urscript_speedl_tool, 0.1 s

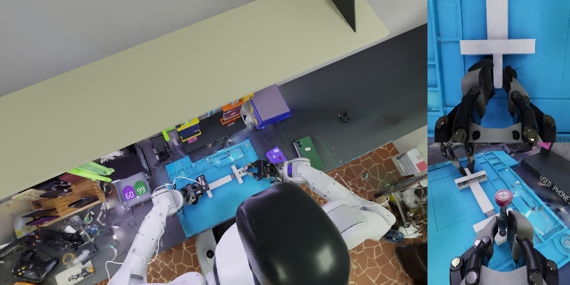R 143 1155 190, -95 29 7, 7 0 100, 13. L -68 1208 94, 52 82 25, 42 0 -91, 13. Camera 1228, 0 96 27, 100 0 0

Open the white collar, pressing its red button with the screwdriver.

speedl(in_tool([0.000, 0.000, 0.000, 0.00, 0.00, 0.00]), a=5) # right
rq_move(255) # right
speedl(in_tool([-0.015, 0.002, -0.015, 0.00, 0.00, 0.00]), a=5) # left
rq_move(255) # left
